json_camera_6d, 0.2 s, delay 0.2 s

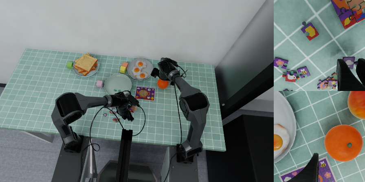R 165 -72 1032, 10 26 96, 88 43 -21, 99. L -75 147 994, -3 46 88, 72 62 -30, 20. Camera 979, 2 -46 -89
{"right": {"position": [0.165, -0.072, 1.032], "rotation": [0.466, -0.866, 0.180, 0.878, 0.430, -0.209], "gripper": 0.099}, "left": {"position": [-0.075, 0.147, 0.994], "rotation": [0.689, -0.633, 0.353, 0.724, 0.619, -0.304], "gripper": 0.020}}

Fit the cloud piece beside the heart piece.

{"right": {"position": [0.165, -0.072, 1.032], "rotation": [0.466, -0.867, 0.179, 0.879, 0.429, -0.209], "gripper": 0.100}, "left": {"position": [-0.074, 0.142, 0.986], "rotation": [0.689, -0.637, 0.345, 0.724, 0.618, -0.305], "gripper": 0.017}}
